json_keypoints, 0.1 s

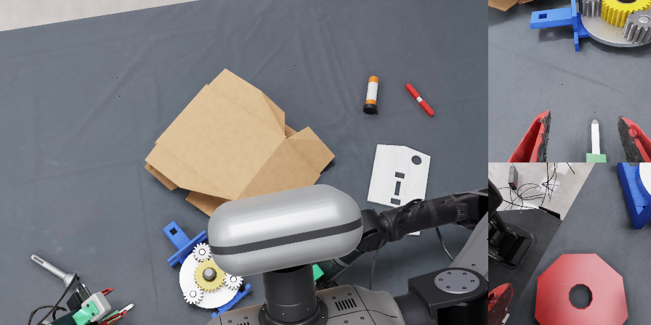R 133 -75 46, -28 65 -71, 92 40 0, 98. L 189 312 73, 37 -73 -58, -92 -39 -10, 47. Camera -26 80 1287, 36 -8 -93, -22 -98 0
{"right": {"points": [167.1, -152.7, 130.8, 79.3, -98.5, 45.9, 187.2, -51.8, 45.6]}, "left": {"points": [144.5, 399.0, 142.4, 157.9, 298.7, 69.7, 219.3, 324.6, 76.2]}}

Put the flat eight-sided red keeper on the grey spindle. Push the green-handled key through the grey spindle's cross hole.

{"right": {"points": [166.3, -152.1, 130.6, 78.2, -97.4, 46.2, 186.3, -51.2, 45.3]}, "left": {"points": [123.6, 438.9, 111.1, 131.8, 333.1, 46.2, 192.5, 358.2, 46.2]}}
